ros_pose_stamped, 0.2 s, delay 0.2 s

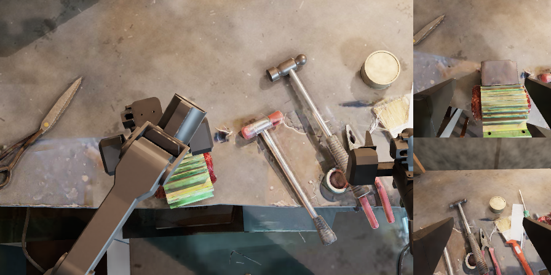R 349 -309 276, 78 1 -63, 0 -100 -3, 86. L 389 88 171, 38 7 -92, 18 -98 0, 86. Camera 153 11 1362, 19 -1 -98, -6 -100 0
right_pose: {position: {x: 0.3486, y: -0.3095, z: 0.2761}, orientation: {x: -0.903, y: 0.006, z: -0.429, w: 0.011}}
right_gripper: {position: 0.0857}
left_pose: {position: {x: 0.3888, y: 0.0882, z: 0.1710}, orientation: {x: -0.976, y: -0.091, z: -0.196, w: 0.016}}
left_gripper: {position: 0.0860}

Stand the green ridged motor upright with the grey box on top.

right_pose: {position: {x: 0.3487, y: -0.3092, z: 0.2761}, orientation: {x: -0.903, y: 0.006, z: -0.429, w: 0.011}}
right_gripper: {position: 0.0860}
left_pose: {position: {x: 0.3906, y: 0.0737, z: 0.1596}, orientation: {x: -0.979, y: -0.097, z: -0.179, w: 0.017}}
